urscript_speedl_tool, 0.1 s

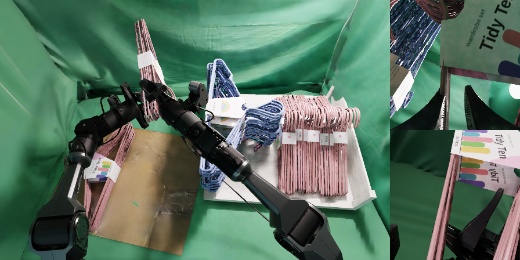R -151 510 447, -68 3 73, 17 98 12, 99. L -166 566 498, 72 10 68, -24 -89 38, 15. Camera 910, -7 84 54, 100 8 0

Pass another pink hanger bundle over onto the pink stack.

speedl(in_tool([0.027, -0.083, -0.084, -0.05, 0.10, -0.26]), a=5) # right
rq_move(1) # right
speedl(in_tool([-0.007, 0.036, -0.070, 0.19, 0.13, 0.54]), a=5) # left
rq_move(255) # left
